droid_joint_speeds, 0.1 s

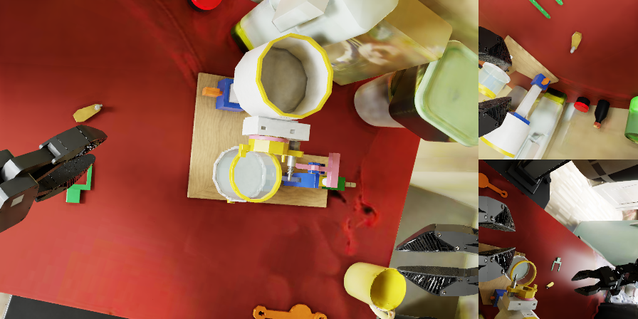R joints -132 -56 129 -105 -61 -3 70, 384 -106 344, -26 63 -73, 87 47 10, 23. L joints 22 115 -25 -115 -171 23 -21, 410 273 165, 60 -63 -50, 62 -3 78, 43. Camera 366 336 868, 12 -35 -93, 28 -89 37

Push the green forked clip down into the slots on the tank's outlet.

[0.00, 0.00, 0.00, 0.00, 0.00, 0.00, 0.00, 0.75, 0.46, 0.93, 0.47, -0.01, -0.09, -0.13, 0.61, 0.53]
